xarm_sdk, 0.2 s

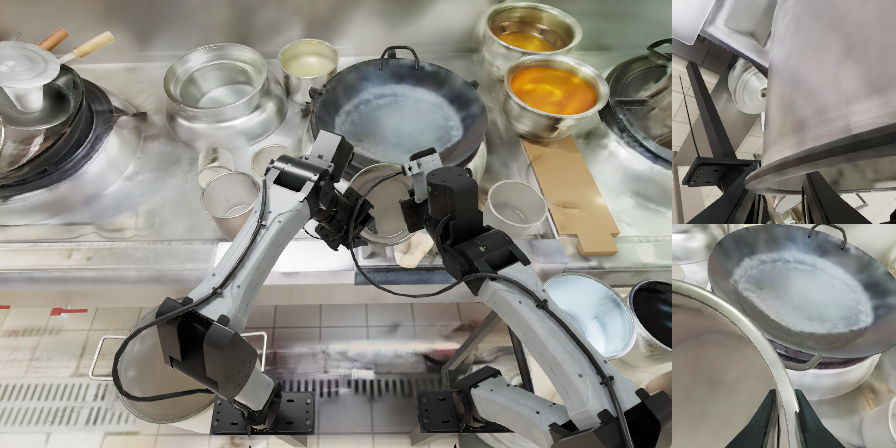R 346 -104 294, 89 11 -44, 24 -94 23, 10. L 270 -5 250, 10 -54 -84, 58 -65 49, 25. Camera -111 40 859, 56 2 -83, -1 -100 -3
right.set_servo_cartesian([346.4, -104.1, 293.8, 152.1, -60.1, 38.7])
right.set_gripper_position(90)
left.set_servo_cartesian([270.0, -4.8, 250.3, 149.5, 14.3, 33.4])
left.set_gripper_position(220)

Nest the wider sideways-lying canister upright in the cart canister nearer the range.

right.set_servo_cartesian([346.4, -106.2, 294.8, 154.9, -61.3, 34.7])
right.set_gripper_position(0)
left.set_servo_cartesian([263.5, 19.8, 279.2, 149.5, 13.1, 34.0])
left.set_gripper_position(221)
